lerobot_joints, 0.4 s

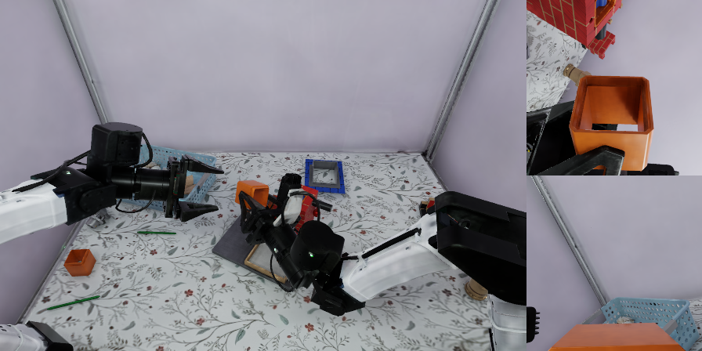R joints 70 115 57 71 38 18, 269 46 242, 84 51 18, 53 -73 -42, 48. L joints -30 71 53 -8 41 -99, 257 122 274, 26 -91 -34, 50 -17 85, 72. Camera -184 17 678, 77 1 -64, 1 -100 -1
{"right_j1.pos": 70.1, "right_j2.pos": 115.3, "right_j3.pos": 56.8, "right_j4.pos": 71.1, "right_j5.pos": 38.4, "right_j6.pos": 17.9, "right_grip.pos": 51, "left_j1.pos": -30.0, "left_j2.pos": 71.2, "left_j3.pos": 52.9, "left_j4.pos": -8.3, "left_j5.pos": 41.5, "left_j6.pos": -98.7, "left_grip.pos": 77}

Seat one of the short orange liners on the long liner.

{"right_j1.pos": 70.3, "right_j2.pos": 115.6, "right_j3.pos": 57.1, "right_j4.pos": 72.4, "right_j5.pos": 39.3, "right_j6.pos": 18.8, "right_grip.pos": 37, "left_j1.pos": -30.0, "left_j2.pos": 71.2, "left_j3.pos": 52.9, "left_j4.pos": -8.3, "left_j5.pos": 41.5, "left_j6.pos": -98.7, "left_grip.pos": 78}
